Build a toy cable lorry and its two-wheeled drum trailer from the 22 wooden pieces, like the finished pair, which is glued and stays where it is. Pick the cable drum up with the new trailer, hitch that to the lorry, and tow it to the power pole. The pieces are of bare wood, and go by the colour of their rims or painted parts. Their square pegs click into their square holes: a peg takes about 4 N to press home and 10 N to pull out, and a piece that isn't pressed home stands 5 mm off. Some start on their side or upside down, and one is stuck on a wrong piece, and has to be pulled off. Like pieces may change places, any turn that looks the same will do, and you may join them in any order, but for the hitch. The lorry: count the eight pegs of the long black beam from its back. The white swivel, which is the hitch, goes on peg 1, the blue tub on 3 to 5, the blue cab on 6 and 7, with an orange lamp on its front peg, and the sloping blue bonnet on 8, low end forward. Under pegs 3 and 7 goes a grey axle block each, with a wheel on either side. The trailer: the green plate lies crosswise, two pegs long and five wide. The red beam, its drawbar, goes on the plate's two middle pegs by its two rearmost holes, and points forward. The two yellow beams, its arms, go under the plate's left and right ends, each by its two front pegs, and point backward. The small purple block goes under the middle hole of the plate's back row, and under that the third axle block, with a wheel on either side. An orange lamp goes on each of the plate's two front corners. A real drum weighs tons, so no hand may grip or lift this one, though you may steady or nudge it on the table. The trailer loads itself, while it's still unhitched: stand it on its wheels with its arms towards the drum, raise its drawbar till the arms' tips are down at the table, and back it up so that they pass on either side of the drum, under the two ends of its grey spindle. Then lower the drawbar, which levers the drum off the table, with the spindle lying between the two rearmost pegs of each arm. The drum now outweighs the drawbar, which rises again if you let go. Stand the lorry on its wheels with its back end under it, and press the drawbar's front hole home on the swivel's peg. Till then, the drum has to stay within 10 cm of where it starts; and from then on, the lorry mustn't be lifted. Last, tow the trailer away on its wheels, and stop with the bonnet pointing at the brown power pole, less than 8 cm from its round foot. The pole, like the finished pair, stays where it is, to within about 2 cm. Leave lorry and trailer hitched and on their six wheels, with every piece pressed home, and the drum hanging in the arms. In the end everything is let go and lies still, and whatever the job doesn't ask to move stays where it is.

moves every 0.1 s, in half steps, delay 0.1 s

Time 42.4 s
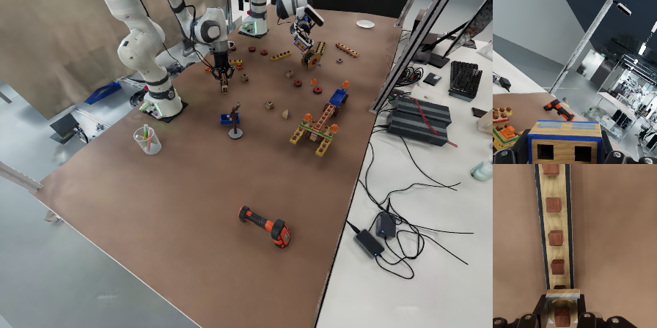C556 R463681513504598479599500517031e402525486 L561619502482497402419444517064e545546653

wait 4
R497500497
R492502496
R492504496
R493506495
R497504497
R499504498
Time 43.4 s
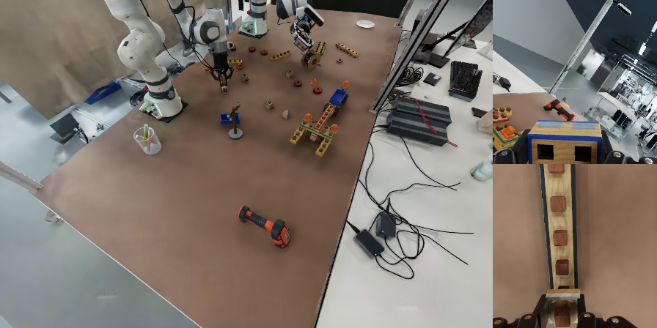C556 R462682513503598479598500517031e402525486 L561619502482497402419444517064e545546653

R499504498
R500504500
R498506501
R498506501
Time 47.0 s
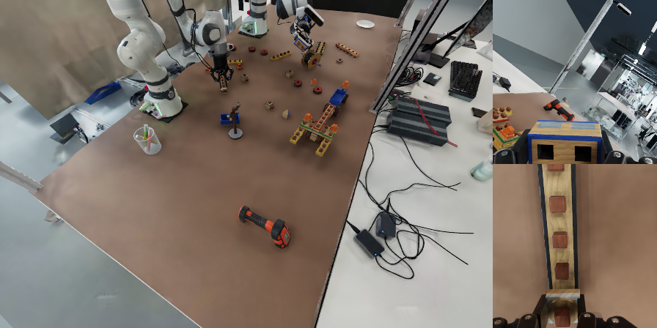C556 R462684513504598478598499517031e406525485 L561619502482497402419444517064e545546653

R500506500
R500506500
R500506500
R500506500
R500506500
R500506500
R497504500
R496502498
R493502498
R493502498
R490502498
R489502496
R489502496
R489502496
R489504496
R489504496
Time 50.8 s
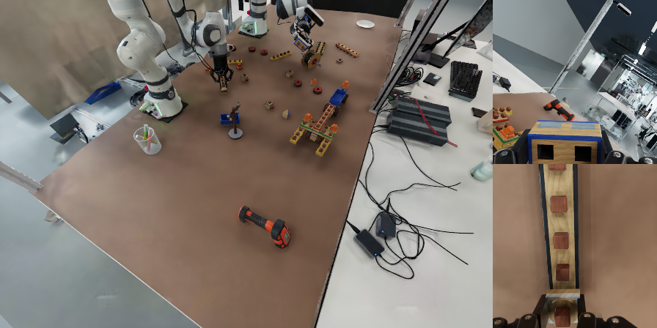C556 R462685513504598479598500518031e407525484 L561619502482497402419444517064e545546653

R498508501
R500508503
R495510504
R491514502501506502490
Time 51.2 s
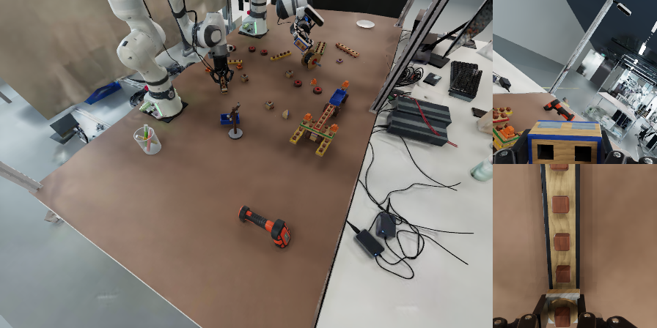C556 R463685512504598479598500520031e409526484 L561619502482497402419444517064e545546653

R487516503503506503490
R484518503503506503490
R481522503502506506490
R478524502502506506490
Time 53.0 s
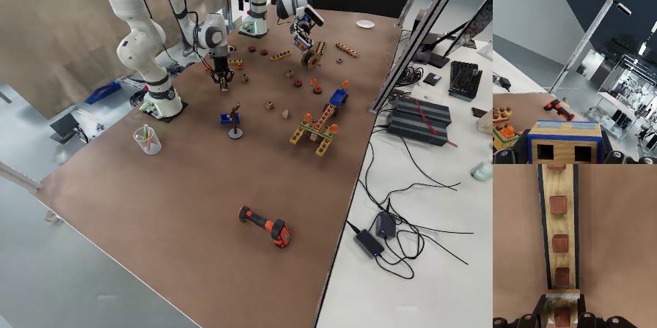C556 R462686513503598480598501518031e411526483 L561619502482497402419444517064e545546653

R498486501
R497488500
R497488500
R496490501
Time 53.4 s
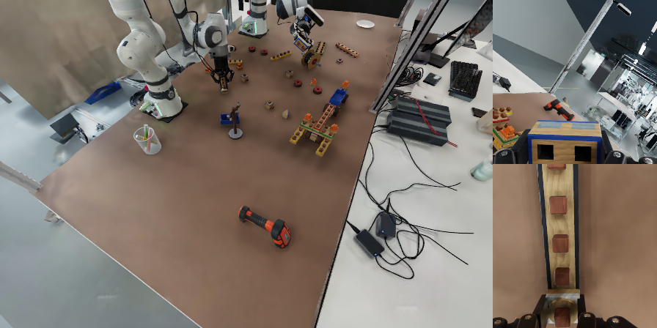C556 R463686513503598480598501518031e410526483 L561619502482497402419444517064e545546653

R496490498
R495494497
R495496494
R495500494
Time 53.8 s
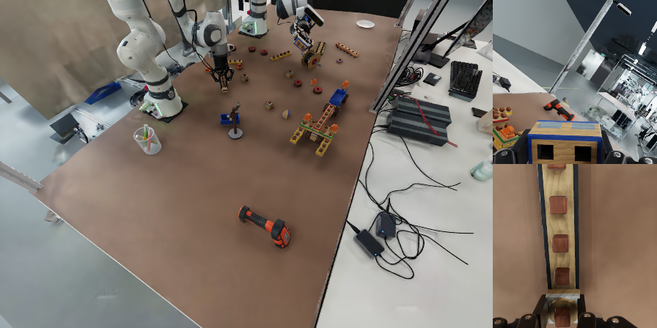C556 R463685513504598480598500518031e408526484 L561619502482497402419444517064e545546653

R497502497
hold
hold
hold
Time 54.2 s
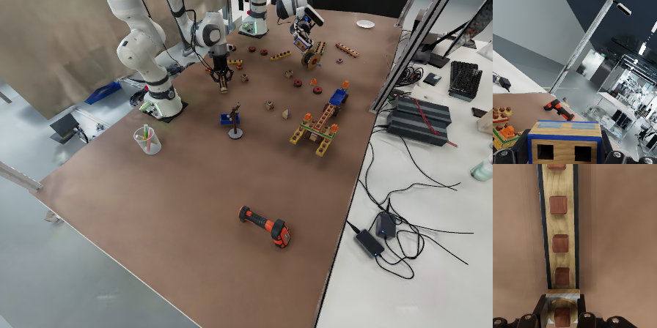C556 R462685513504598479598500518031e407525485 L561619502482497402419444517064e545546653

hold
hold
hold
hold
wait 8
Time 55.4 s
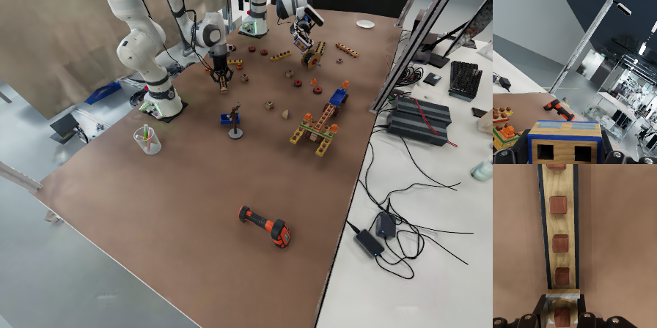C556 R462685513504598479598500518031e407525484 L561619502482497402419444517064e545546653

hold
hold
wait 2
R497508500 L503500516
R497516500 L504500533500502503490
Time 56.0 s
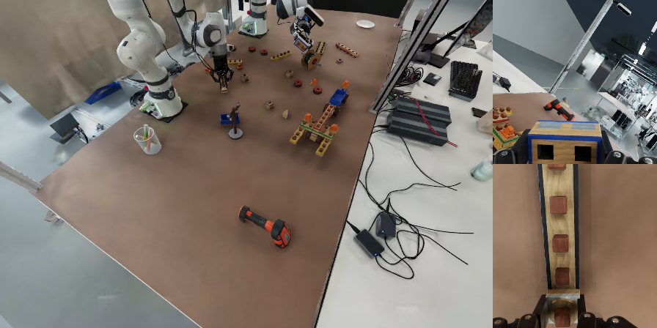C556 R462685513504598479598500518031e408526484 L561619502482497402419444517064e545545653

R497516500 L498500554500508513490
R497512503 L489498571498514523490
R498506504 L476492590496520532490
R501502504 L468490602495524541490
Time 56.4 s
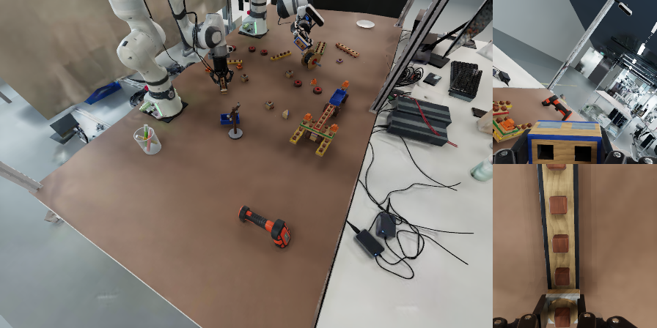C556 R462687512504598479598500518031e410526483 L561620507479497402423439518064e546544655

R500502503501502502514 L462490610495528544490
R500502503500502500514 L459488613494528546490
R498502501500502500514 L459486613496530548490
R498502501500500500507 L457484611496530548490
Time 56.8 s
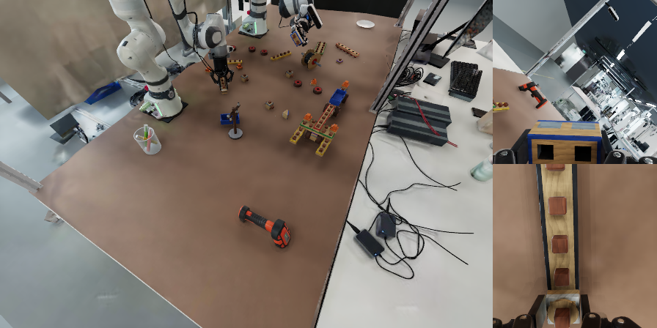C556 R462687513504598479598500518041e411526483 L558620520469491405440425527064e547540661

R497484503 L457484611496530548490
R497466505 L457482611494530546490
R506438513503500497509 L460482609496528545490
R514412514502500493509 L462480605495528544490
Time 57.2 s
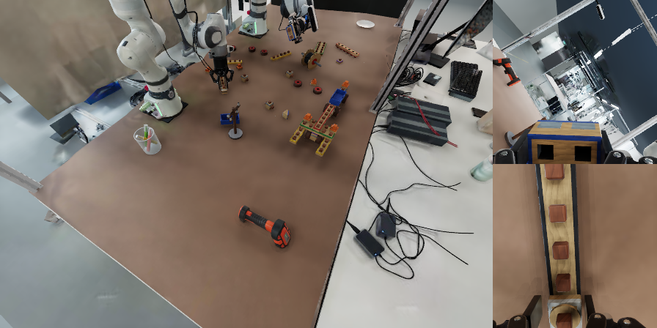C556 R462686515502598481599501515046e409526484 L553620535458483411463414534064e550539665

R514416504499498490507 L471480581495522535490
R524416506503502485500 L474480579496520532490
R533418509512506483500 L474480579494522534490
R532432504513508484500 L477480572494520531490
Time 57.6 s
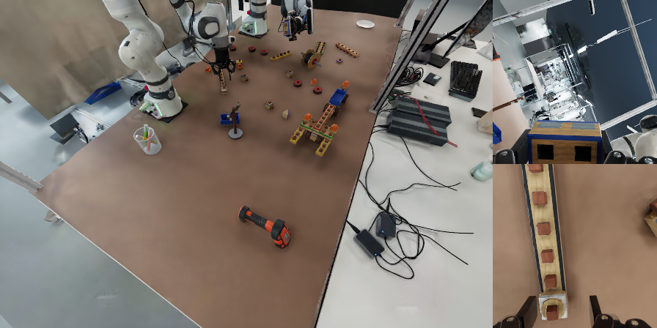C556 R467675521506599487599495511054e395524487 L548620547452474416484408537064e552539668

R539432509520510483500 L479480578494520531490
R544432518524512482500 L480482579494520534490
R539438519523510484500 L482484572494520531490
R542436525524510482500 L484486571493518532490
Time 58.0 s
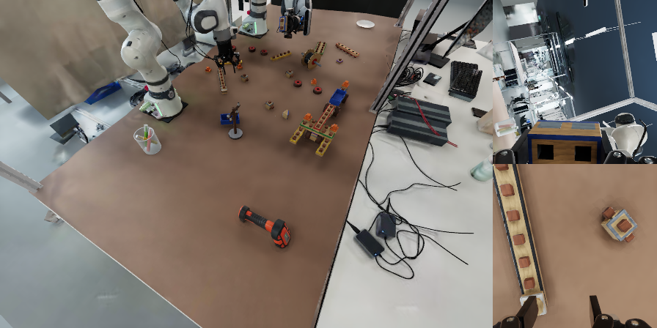C556 R473667523512599496599488503054e388524487 L544618556448469421499407537064e554539669

R546432530527512483500 L485488570493518532490
R541436531526510484500 L489488561493516529490
R545432532527510485500 L492490556493516526490
R548430536530512486500 L494488552492514525490
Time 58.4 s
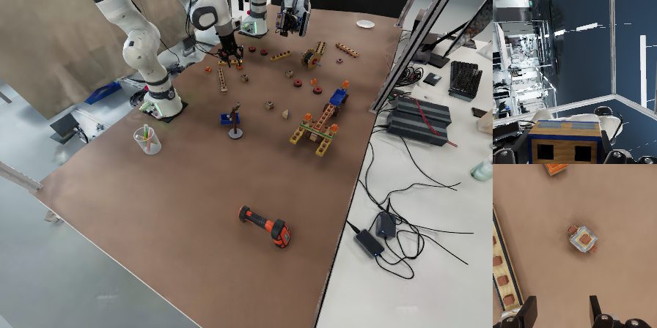C556 R481659527521598507598480492054e384523485 L541618565445462425514408536064e556540670

R542436535528510487500 L497488544491512520490
R544434537529510488500 L501488538490508519490
R546432540531510487500 L503488534491508518490
R542438538529508488500 L503488529492506515490
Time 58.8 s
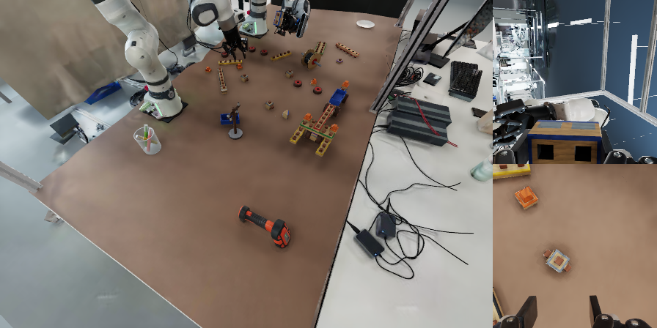C556 R489650532528594519595476481054e383523482 L540618570444458429523409536064e558541670

R546436540531508487500 L505490522492504512490
R547434541532510489500 L507488518492502509490
R545440538528508490500 L507488515494500508490
R547440541531508490500 L509488514492500506490
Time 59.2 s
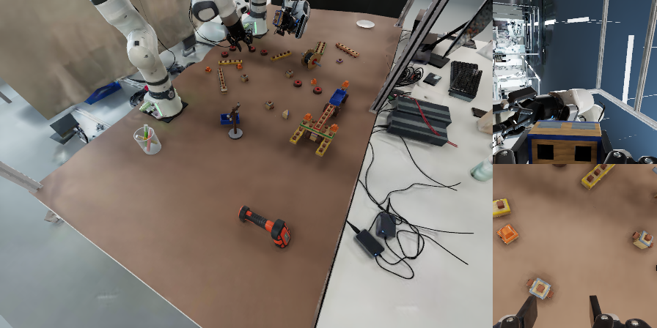C556 R496641537535589530592475469054e384523480 L539618571444456430526410535064e560542669

R553438544534508490500 L509488514492500506490
R549446543531506490500 L507492512494500505490
R553444544532506492500 L506496508
R557442546532508492500 L503500503
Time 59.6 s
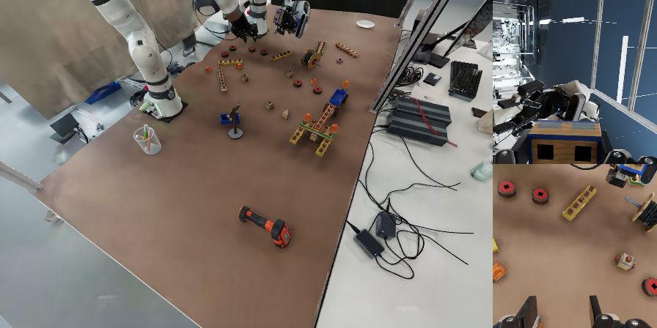C556 R504632541541581541588477459054e386523477 L540616573445453431529412537064e560542669

R552446543529506491500
R556442545531508490500
R558440548534508490500
R553444544529506491500
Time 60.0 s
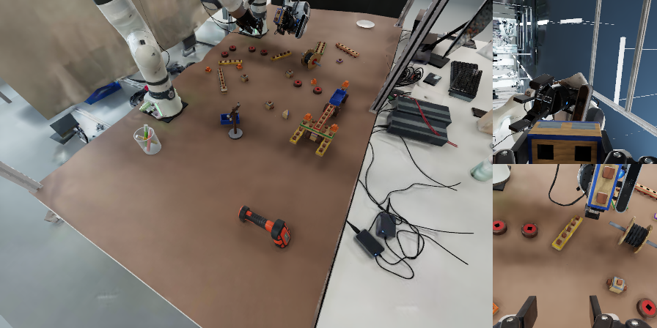C556 R511624546546573551585482450054e390523477 L540617573446452431530412537064e561543669

R555440548532506492500
R558436551535504492500
R551442551533502493500
R555444556533502493500
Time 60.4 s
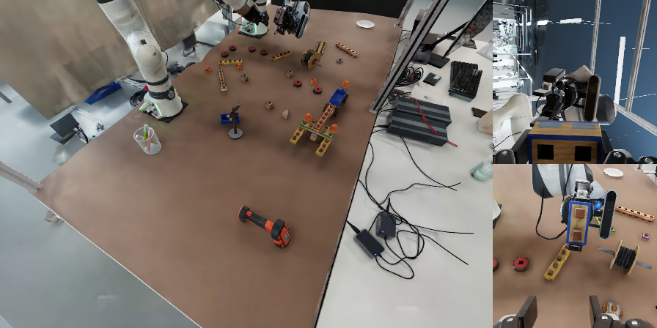C556 R520615551552561560580489441054e394523478 L540617573446452431529412538064e561543669

R553452557530500493500
R549460556528500493500
R544478552518498493500
R538492549510496494500
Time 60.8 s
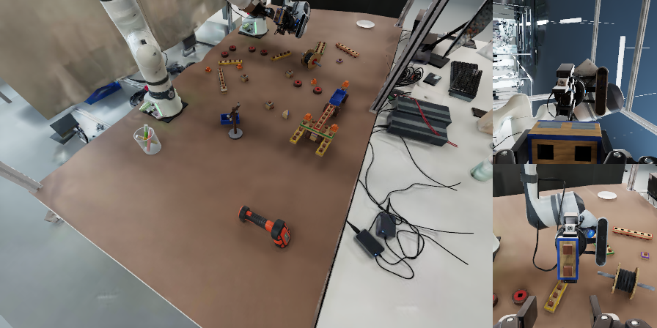C556 R526610556554553565578496438054e398523480 L540616573446452431529412538064e561543669

R530502545508496494500
R523504543506496495500
R518502540505494493500
R514498538503494495500
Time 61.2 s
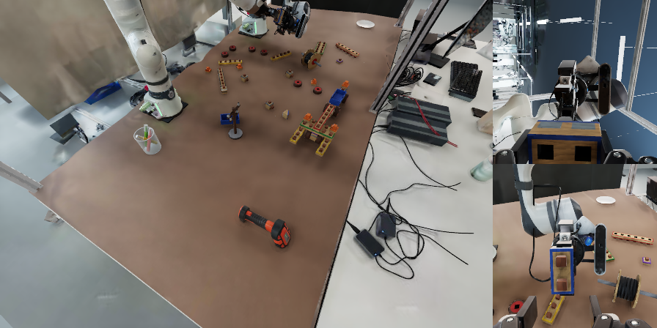C556 R531611560555551566578498437054e403524483 L540616573445452431529412538064e561543669

R511496538503494495500
R510496536503494495500
R508498538503496495500
R504496533502496493500
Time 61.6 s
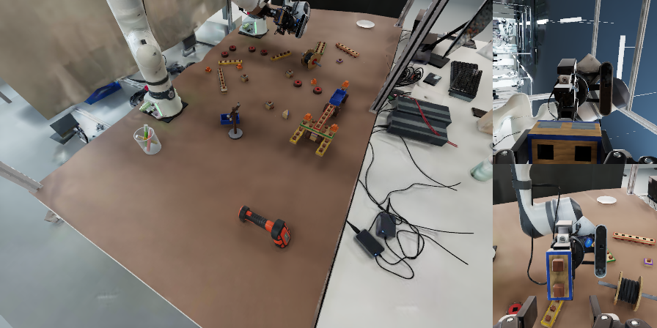C556 R533613562554551566578498438054e406525484 L540616573445452431529412538064e561543669

R500494528502496493500
R499490524502496493500
R497488521502496493500
R495488519502496493500
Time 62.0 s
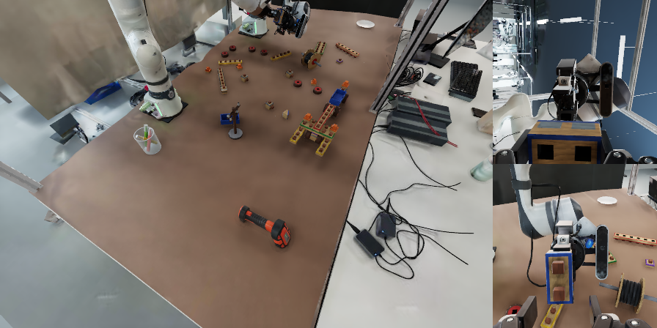C556 R534613563554551567578498438054e408526485 L540616573445452431529412538064e561543669

R495488519502496493500
R496490517501496494500
R496492511
R498496507
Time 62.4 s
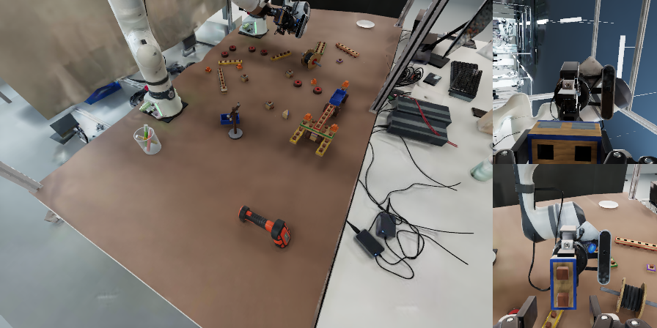C556 R534612566555549568579496439054e408526485 L540616573445452431529412538064e561543669

hold
hold
hold
R506504508
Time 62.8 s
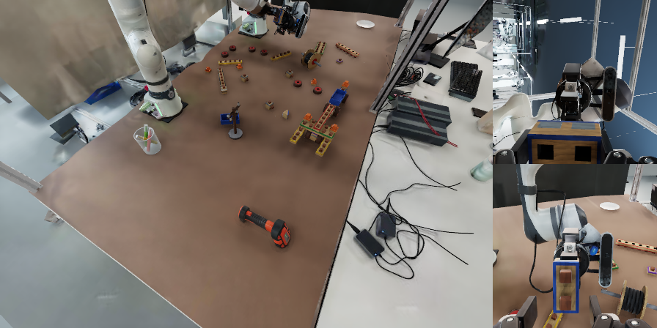C556 R534612566555549568579496439054e408526486 L540616573445452431529412538064e561543669

R514506517
R522512526501502502500
R528518534
R525518526
R525520524
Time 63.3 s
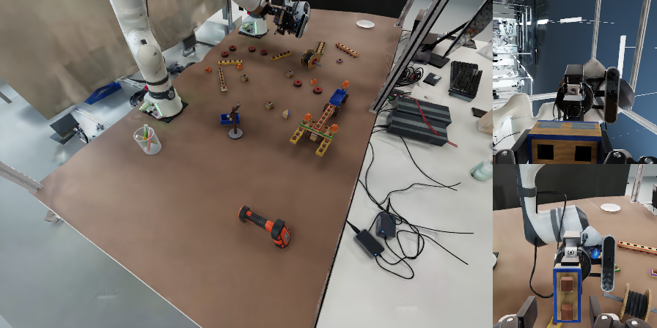C556 R536613569555548568579497439054e410527487 L540616573445452431529412538064e561543669

R524518519
R521516516
R519512513
R516512510
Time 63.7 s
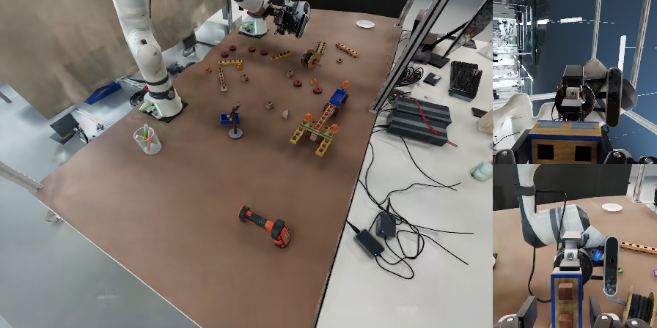C556 R538615573554548569579498439054e414528490 L540617573445452431529412538064e561543669

R516510510
R515512511
R512510508
R511510507
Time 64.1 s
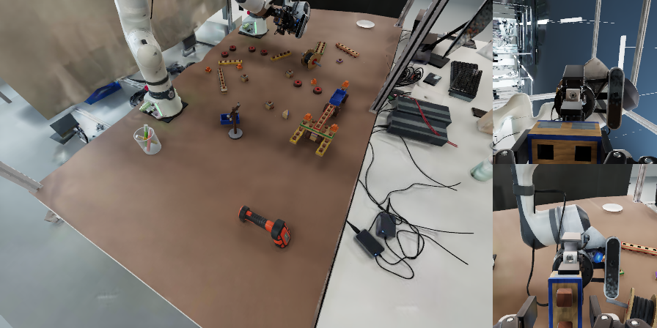C556 R540616575554548569580498439054e416529491 L540617573445452431529412538064e561543669

R510508502
R508506501494504499500
R507506499494504499500
R506504498494504499500
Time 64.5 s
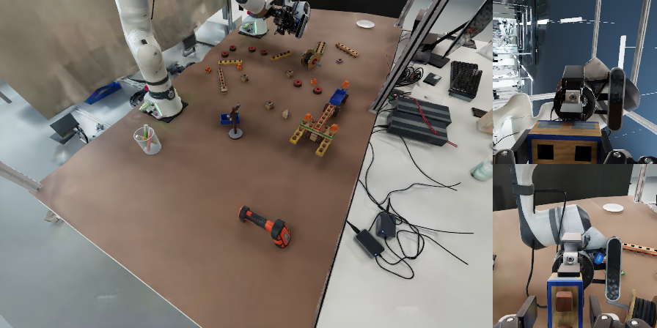C556 R540617575554548569580498440054e417530492 L540617573445452431529412538064e561543669

R505504496
R505504496
R503504495
R503504497
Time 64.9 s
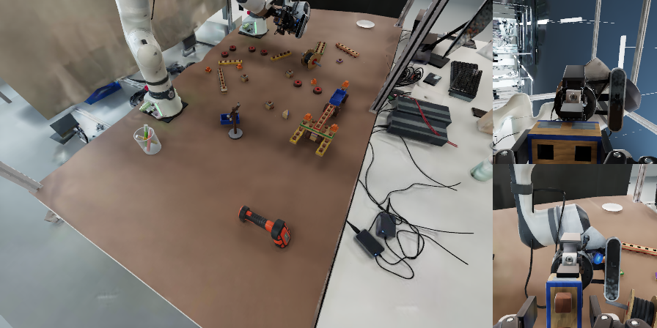C556 R541617575555548568579497439054e418530492 L540617573445452431529412538064e561543669

R502504499
hold
R502502499501500502460
R502500499501500502460
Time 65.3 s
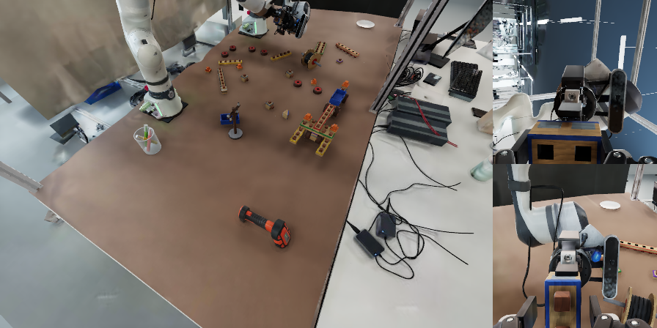C556 R541617575555549567579496438052e418530492 L540617573445452431529412538064e561543669

R502498499501500502460
R502498499501500502460
R500498500501500502468
R500498500501500502468
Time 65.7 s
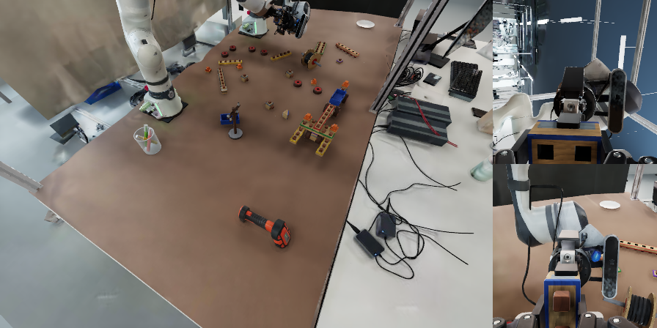C556 R541618575555549567579496438032e418530492 L540617573445452431529412538064e561543669

R500498500501500502468
hold
hold
hold
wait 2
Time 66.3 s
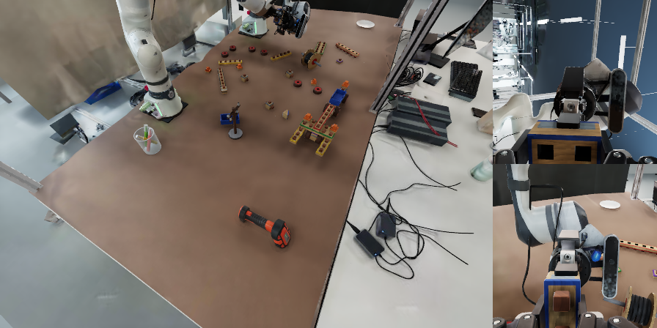C556 R541618575555550567579496438032e418530492 L540617573445452431529412538064e561543669

hold
hold
hold
R500500500 L502498499
